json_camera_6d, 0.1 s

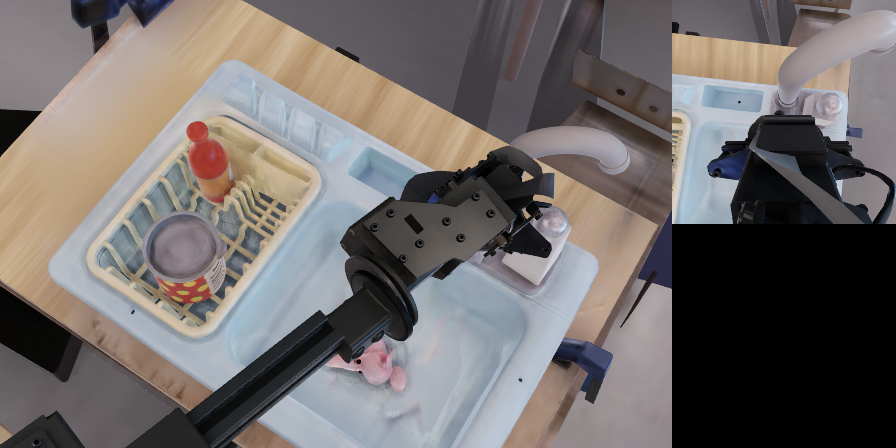R 109 1 632, 19 4 98, 89 40 -19, 22. Camera 738, 0 -42 -91
{"arm": {"position": [0.109, 0.001, 0.632], "rotation": [0.405, -0.913, -0.039, 0.894, 0.405, -0.192], "gripper": 0.022}}

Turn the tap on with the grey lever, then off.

{"arm": {"position": [0.116, 0.007, 0.630], "rotation": [0.421, -0.907, -0.030, 0.889, 0.419, -0.184], "gripper": 0.023}}
